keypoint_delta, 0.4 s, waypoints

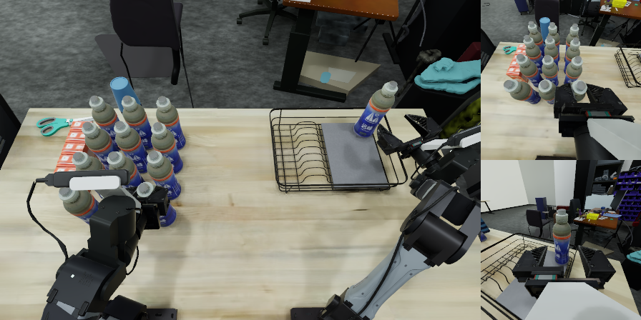R 478 670 527, -38 0 93, 93 0 38, 92. L -215 619 281, -2 51 86, 100 -1 3, 38. Camera 848, 1 86 50, 100 -1 0

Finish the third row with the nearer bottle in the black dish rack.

R479507547496500497504502501 L502507508462510493538510494
